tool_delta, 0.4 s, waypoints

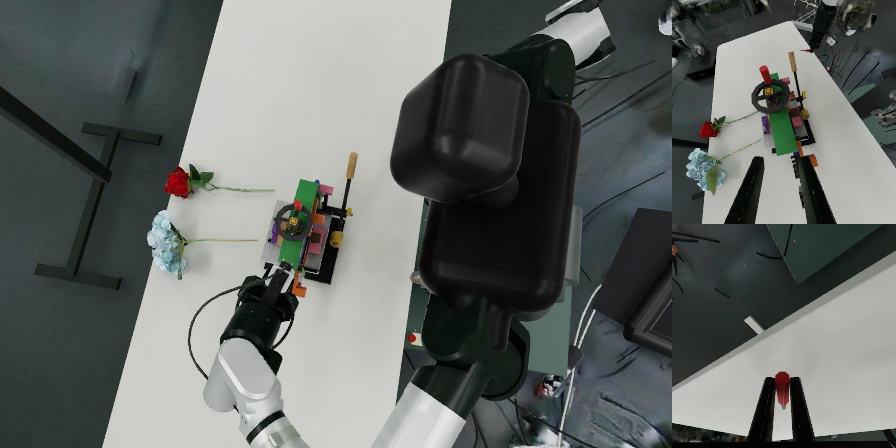R 267 1197 586, -19 96 18, -68 0 -73, 13. L -119 915 87, 20 70 69, 89 17 -43, 36. Camera 1250, 0 97 22, 100 0 0

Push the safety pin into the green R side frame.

R436625428472507500487 L500500500500500500501
